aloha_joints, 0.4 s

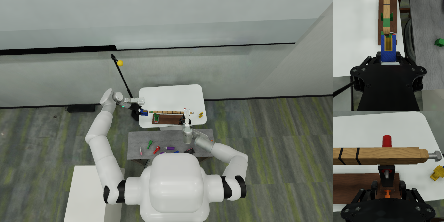R joints 30 29 -70 -91 77 9 -60, 470 -124 123, 70 -5 -71, -8 -100 0, 38. L joints -76 29 112 -34 -47 -15 -67, 525 211 193, -4 -50 -87, -100 7 0, 30. Camera 37 14 1368, 38 0 -93, -4 -100 -2
[-1.327, 0.503, 1.952, -0.600, -0.819, -0.267, -1.177, 0.43, 0.522, 0.514, -1.221, -1.592, 1.344, 0.152, -1.049, 0.54]

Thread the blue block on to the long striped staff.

[-1.331, 0.506, 1.953, -0.606, -0.818, -0.265, -1.173, 0.00, 0.526, 0.501, -1.224, -1.564, 1.339, 0.147, -1.033, 0.54]
